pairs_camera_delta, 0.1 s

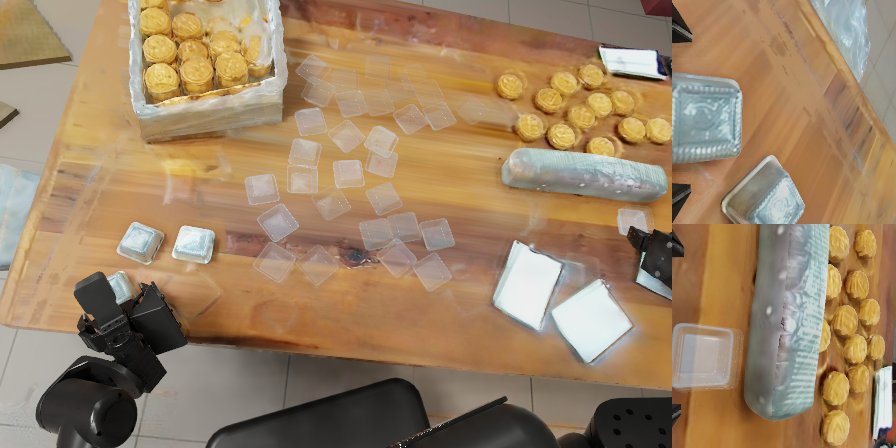R 670 13 1093, -14 -40 91, 99 2 16, 97. L -407 143 938, -51 -31 80, 81 -48 33, 98. Camera 990, 16 -36 -92

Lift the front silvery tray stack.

R: position x=-27 y=-8 z=-7 rotation rx=+1.0 ry=-2.4 rz=-5.9 grip=+1 | L: position x=+1 y=-1 z=+1 rotation rx=-0.1 ry=+0.0 rz=+0.0 grip=-41
